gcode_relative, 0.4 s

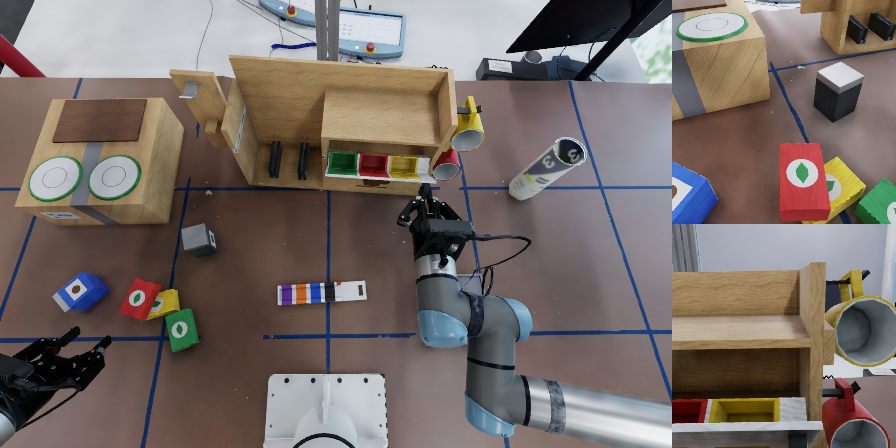R 495 -224 184, 97 -8 -24, -8 -100 -1, 13. L 211 477 121, 69 -19 -70, -28 -96 -1, 68. Camera 196 -10 811, 34 -2 -94, -2 -100 2

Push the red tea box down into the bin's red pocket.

T1 G91 G1 X-0.9 Y0.2 Z-1.6 A-0.2 B-1.3 C0.0 S0.0
T2 G91 G1 X1.2 Y0.7 Z0.0 A-0.1 B0.2 C0.1 S67.2
